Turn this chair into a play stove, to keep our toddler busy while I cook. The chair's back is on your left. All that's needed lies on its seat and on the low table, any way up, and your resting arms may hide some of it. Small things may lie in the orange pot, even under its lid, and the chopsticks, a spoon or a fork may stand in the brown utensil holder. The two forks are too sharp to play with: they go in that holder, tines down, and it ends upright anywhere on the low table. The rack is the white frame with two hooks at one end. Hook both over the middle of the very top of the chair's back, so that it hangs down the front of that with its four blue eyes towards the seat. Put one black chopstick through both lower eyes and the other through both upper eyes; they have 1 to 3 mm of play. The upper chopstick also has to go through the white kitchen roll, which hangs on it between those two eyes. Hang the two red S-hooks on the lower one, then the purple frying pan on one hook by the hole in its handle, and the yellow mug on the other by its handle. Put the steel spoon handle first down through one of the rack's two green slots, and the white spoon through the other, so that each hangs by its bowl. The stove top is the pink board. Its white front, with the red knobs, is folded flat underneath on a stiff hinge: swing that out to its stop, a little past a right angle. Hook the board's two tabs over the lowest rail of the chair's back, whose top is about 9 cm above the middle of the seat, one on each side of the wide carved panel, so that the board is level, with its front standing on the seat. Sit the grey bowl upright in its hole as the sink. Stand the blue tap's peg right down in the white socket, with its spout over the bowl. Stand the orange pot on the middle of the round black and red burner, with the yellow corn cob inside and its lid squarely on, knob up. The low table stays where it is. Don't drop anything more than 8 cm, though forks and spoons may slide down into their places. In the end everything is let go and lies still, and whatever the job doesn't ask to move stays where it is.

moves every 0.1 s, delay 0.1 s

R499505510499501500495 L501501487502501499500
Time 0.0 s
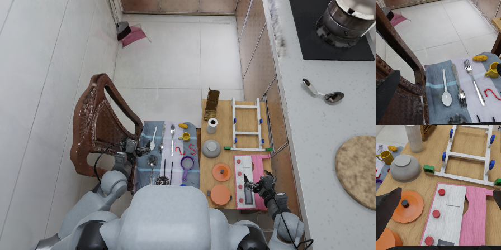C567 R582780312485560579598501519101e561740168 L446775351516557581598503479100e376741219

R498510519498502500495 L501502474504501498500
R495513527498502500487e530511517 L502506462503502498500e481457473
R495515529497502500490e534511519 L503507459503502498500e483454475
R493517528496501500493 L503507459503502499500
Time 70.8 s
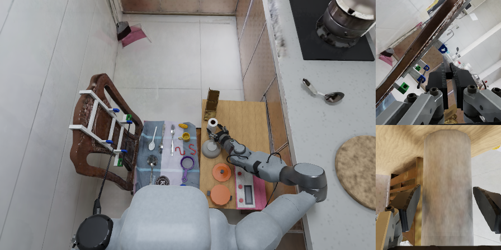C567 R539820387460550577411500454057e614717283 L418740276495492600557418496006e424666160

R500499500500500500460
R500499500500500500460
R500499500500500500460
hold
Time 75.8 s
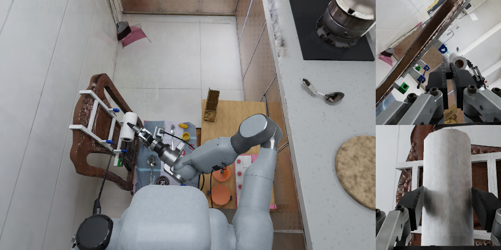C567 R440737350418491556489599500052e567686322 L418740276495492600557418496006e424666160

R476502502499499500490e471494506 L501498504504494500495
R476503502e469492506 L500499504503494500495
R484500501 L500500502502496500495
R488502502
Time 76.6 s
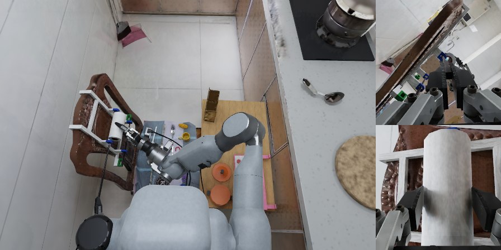C567 R426739351417491555489599499052e554686324 L418739277488487598557418496006e428671158

R493501501
R493501501
R493501500
R493501501
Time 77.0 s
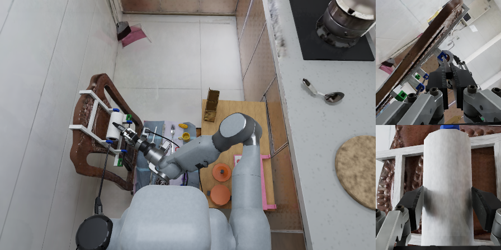C567 R424739352417491555489599499052e552687324 L418739277488487598557418497006e427671158

R493501501
R495501501
R497501500
hold
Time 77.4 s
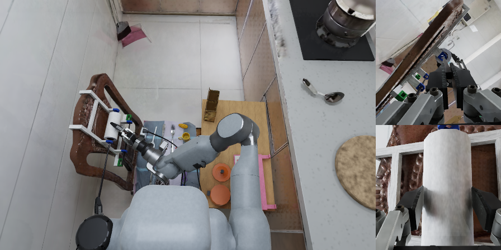C567 R422740352417491555489599499052e550688325 L418739277488487598557418497006e427671158

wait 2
L500500505
L501500509
L502499512
L502498512
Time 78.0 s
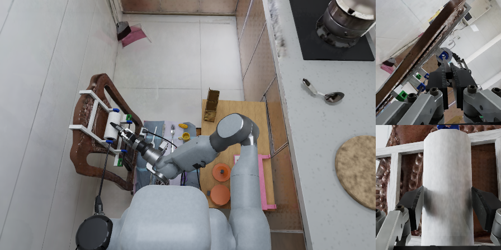C567 R421740352417491556489599499052e550688325 L418740279487488598557418497006e426673158

L502498516
L502498519
L502498523e501517497
L502498524e502520497
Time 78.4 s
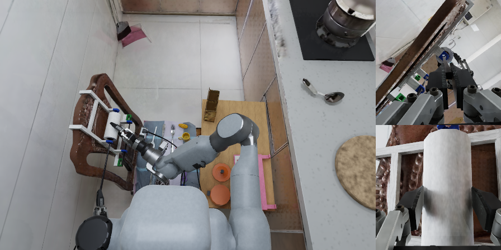C567 R421740352417491556489599499052e550689325 L419740285487488598557418497006e424677158

L501497525
L502497525
L502497526
L502497526
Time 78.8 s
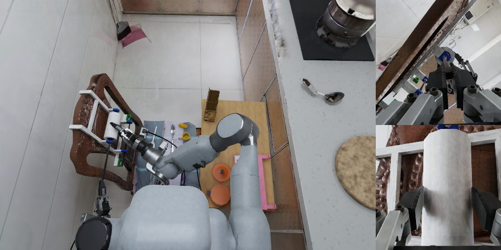C567 R421740352417491556489599499052e550689325 L419740295487488598557418497006e423686158

L502497526
L502498525
L502498515e502517501
L502498513e502515501
